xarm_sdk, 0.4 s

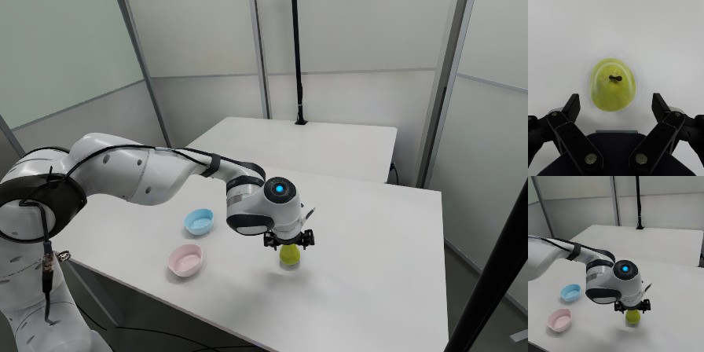R 520 -306 72, 32 16 -93, 43 -90 -1, 88. Camera -7 -619 755, 68 48 -55, 50 -86 -13
arm.set_servo_cartesian([519.7, -306.1, 72.4, -179.6, -21.1, 25.4])
arm.set_gripper_position(845)

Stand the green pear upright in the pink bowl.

arm.set_servo_cartesian([523.3, -297.8, 46.5, -179.8, -21.1, 25.8])
